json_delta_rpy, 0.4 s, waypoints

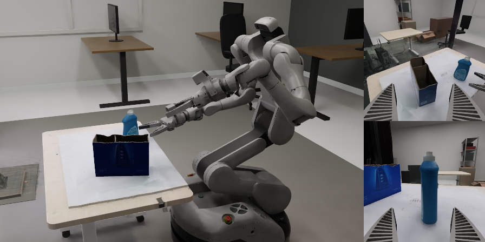R 435 -188 68, 97 20 -14, 20 -98 -1, 119. L 427 226 314, 69 -52 -50, -60 -80 0, 119. Base. Camera 941 1645 817, -34 -88 -34, -93 36 0

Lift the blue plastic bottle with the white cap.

{"right": {"position": {"x": 56.4, "y": -5.6, "z": -13.2}, "rotation": {"roll": -0.7, "pitch": 0.3, "yaw": 6.6}}, "left": {"position": {"x": -0.1, "y": 0.3, "z": 0.1}}, "base": {"forward": 0.0, "left": -0.2, "turn_left": 0.0}}
